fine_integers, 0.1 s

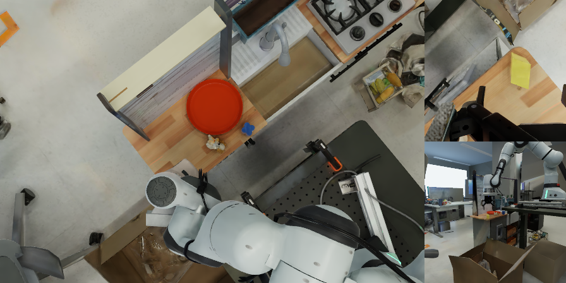R 499 305 94, 0 0 -100, 61 79 0, 87. Camera 464 190 1400, 6 -4 -100, -58 -82 0
49901,30540,9391,-10101,-29747,63,8713

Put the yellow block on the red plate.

50574,31331,5308,-10474,-29620,59,6007
